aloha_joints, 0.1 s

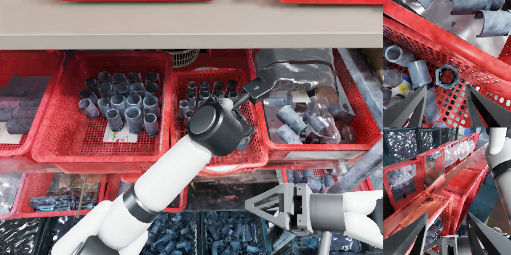R joints -65 81 -82 -136 -51 -22 3, 296 -28 136, 24 84 -48, -8 51 86, 49. L joints -29 16 -34 -123 -27 86 -68, 495 -28 87, 29 -49 -82, -87 -50 -1, 50. Camera 139 92 600, 58 -2 -81, -2 -100 1
[-0.511, 0.271, -0.587, -2.147, -0.468, 1.505, -1.188, 0.55, -1.135, 1.420, -1.439, -2.376, -0.894, -0.384, 0.055, 0.54]

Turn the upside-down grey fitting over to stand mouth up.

[-0.511, 0.276, -0.585, -2.115, -0.456, 1.443, -1.210, 0.56, -1.135, 1.420, -1.439, -2.376, -0.894, -0.384, 0.055, 0.55]
